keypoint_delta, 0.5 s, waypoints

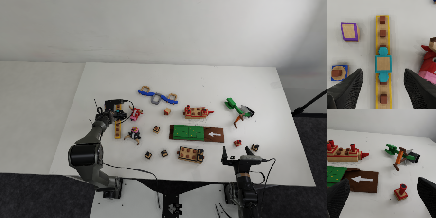R 344 860 248, 6 29 96, 99 -10 -3, 100. L -287 928 472, -4 85 52, 100 0 8, 60. Camera 996, -1 88 48, 100 1 0

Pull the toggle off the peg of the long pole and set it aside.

L498536520493499503502498502
